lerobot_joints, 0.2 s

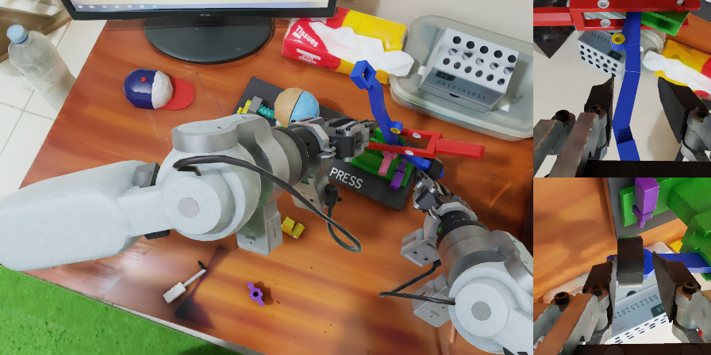R joints 30 36 -91 112 -50 -16 -36, 551 -157 86, 69 21 -70, 12 92 38, 27. L joints 12 -56 25 -116 65 -14 64, 544 -29 218, 67 -43 -60, 9 86 -51, 34. Camera 240 4 842, 29 10 -95, 32 -95 0
{"right_j1.pos": 29.7, "right_j2.pos": 36.3, "right_j3.pos": -91.4, "right_j4.pos": 111.8, "right_j5.pos": -50.0, "right_j6.pos": -16.2, "right_j7.pos": -35.8, "right_grip.pos": 30, "left_j1.pos": 11.9, "left_j2.pos": -55.9, "left_j3.pos": 25.4, "left_j4.pos": -115.8, "left_j5.pos": 65.4, "left_j6.pos": -13.9, "left_j7.pos": 63.8, "left_grip.pos": 37}

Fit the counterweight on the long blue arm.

{"right_j1.pos": 31.5, "right_j2.pos": 33.2, "right_j3.pos": -91.7, "right_j4.pos": 115.8, "right_j5.pos": -50.6, "right_j6.pos": -15.8, "right_j7.pos": -37.7, "right_grip.pos": 30, "left_j1.pos": 11.9, "left_j2.pos": -55.9, "left_j3.pos": 25.4, "left_j4.pos": -115.8, "left_j5.pos": 65.4, "left_j6.pos": -13.9, "left_j7.pos": 63.8, "left_grip.pos": 38}
